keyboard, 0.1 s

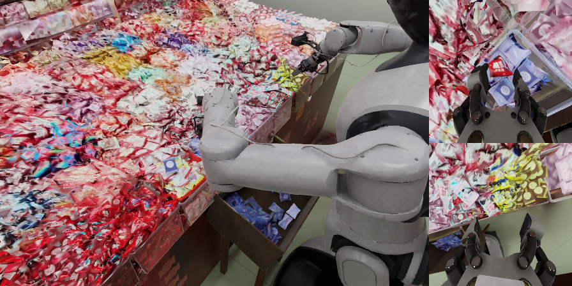R 383 618 1115, -35 82 46, 80 0 60, 90. L -20 726 814, -17 88 43, 98 10 17, 48. Camera 882, 0 69 73, 100 0 0

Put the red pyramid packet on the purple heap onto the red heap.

L> r3 w1 x42
